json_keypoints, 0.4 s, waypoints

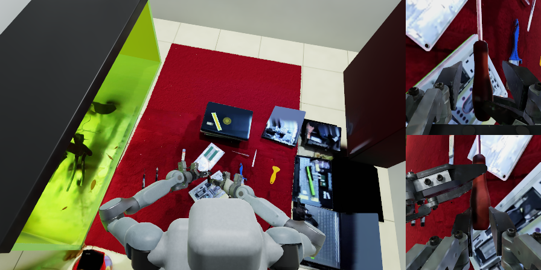R 391 -13 104, 44 60 -67, 0 -75 -67, 18. L 430 -5 103, 31 -64 -70, 0 -74 67, 44. Camera 1 50 1538, 44 -1 -90, 0 -100 1
{"right": {"points": [338.2, -85.3, 183.8, 390.8, 0.8, 116.2, 391.0, -27.4, 91.0]}, "left": {"points": [392.3, 71.6, 187.9, 429.5, -28.5, 124.6, 429.8, 18.7, 82.0]}}

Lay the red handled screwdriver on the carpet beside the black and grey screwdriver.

{"right": {"points": [338.2, -86.1, 182.0, 390.8, -6.8, 108.2, 390.9, -21.7, 94.9]}, "left": {"points": [393.8, 70.3, 184.4, 431.1, -30.1, 121.3, 431.4, 18.1, 78.0]}}
